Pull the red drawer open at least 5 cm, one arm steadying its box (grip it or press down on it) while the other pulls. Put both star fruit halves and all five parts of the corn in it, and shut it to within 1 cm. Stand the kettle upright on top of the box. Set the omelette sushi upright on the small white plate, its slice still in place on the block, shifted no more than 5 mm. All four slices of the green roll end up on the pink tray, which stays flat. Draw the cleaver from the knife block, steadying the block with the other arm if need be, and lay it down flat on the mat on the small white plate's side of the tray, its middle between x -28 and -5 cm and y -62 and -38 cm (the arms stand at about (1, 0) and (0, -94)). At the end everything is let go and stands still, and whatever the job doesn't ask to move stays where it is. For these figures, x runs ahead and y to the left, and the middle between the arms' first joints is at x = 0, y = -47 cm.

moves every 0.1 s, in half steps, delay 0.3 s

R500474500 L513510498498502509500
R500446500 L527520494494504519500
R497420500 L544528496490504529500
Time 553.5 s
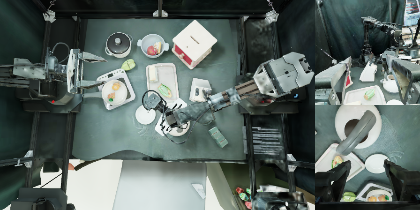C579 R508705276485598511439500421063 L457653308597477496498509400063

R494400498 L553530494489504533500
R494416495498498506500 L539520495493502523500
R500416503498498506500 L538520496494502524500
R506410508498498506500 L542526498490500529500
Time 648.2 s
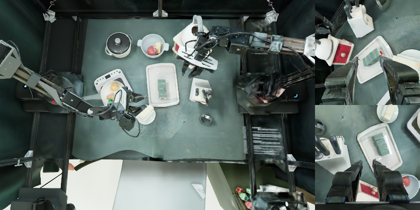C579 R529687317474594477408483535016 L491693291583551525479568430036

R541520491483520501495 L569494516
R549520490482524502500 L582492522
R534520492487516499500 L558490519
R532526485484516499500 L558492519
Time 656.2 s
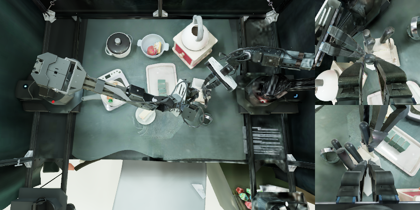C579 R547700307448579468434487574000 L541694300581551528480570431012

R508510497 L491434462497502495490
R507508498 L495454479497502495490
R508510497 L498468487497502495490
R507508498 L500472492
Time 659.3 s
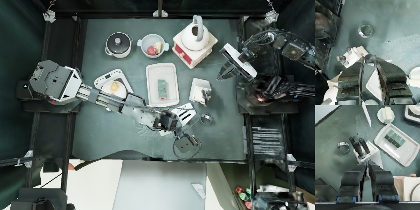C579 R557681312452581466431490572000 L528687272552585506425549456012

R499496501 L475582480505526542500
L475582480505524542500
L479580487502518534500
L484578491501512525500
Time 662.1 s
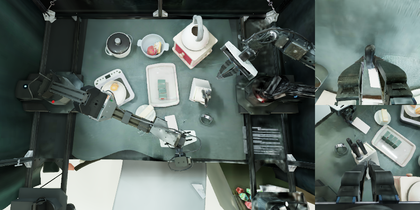C579 R557679313450580467433488573000 L524732257516599502403516483013

L493510502
L496506502
hold
hold
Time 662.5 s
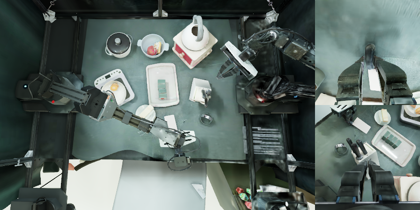C579 R557679313450580467433488573000 L523734257515599502403515483013

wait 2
L501500501500500500523
L501500501500500500523
L501498501500500500515
hold
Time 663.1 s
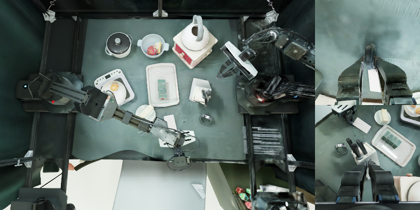C579 R557679313450580467433488573000 L523735257514599502402514483016

hold
hold
hold
L499474499
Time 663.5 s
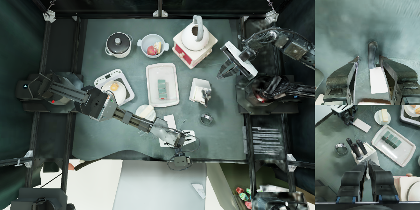C579 R557679313450580467433488573000 L523735257515599502403515483034

L500450500
L493412502
L488384505
L468364512497500492500
L449366519498502493500
L435376522498502493500
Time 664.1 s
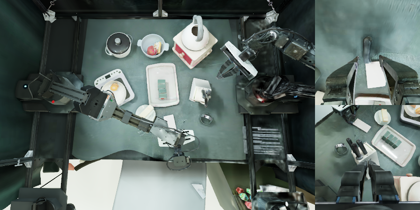C579 R557679313450580467433488573000 L520730258510599504402511483034

L428384524498502493500
L433396521498500493500
L439408518
L462438509
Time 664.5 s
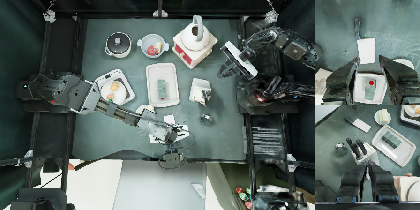C579 R557679313450580467433488573000 L511712262511599503402512483034

L483462504
L496480499
L499484499
L500482497
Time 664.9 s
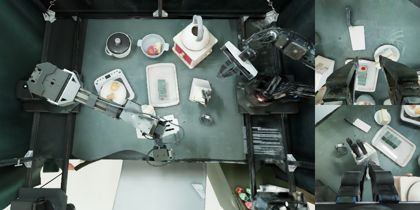C579 R557679313450580467433488573000 L502700266512599503402513483034

L501484496
L501490496
L503496500
hold
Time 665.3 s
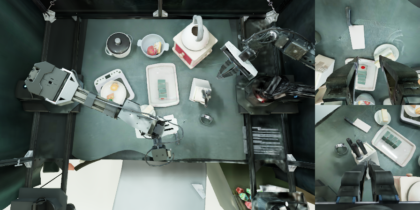C579 R557679313450580467433488573000 L501699266513599503402513483034

hold
hold
hold
hold
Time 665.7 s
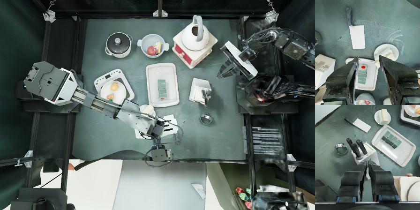C579 R557679313450580467433488573000 L501698265514599503402514483034

hold
hold
hold
hold
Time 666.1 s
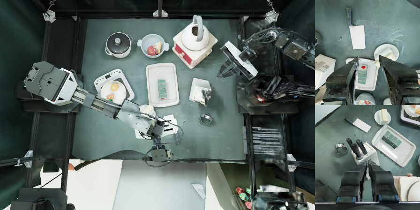C579 R557679313450580467433488573000 L501698265514599503403514483034

hold
hold
hold
hold
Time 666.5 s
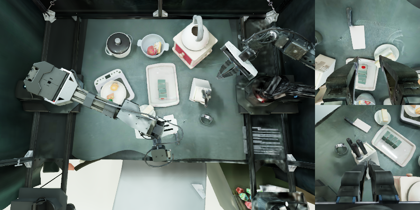C579 R557679313450580467433488573000 L501698265514599503403514483034

done
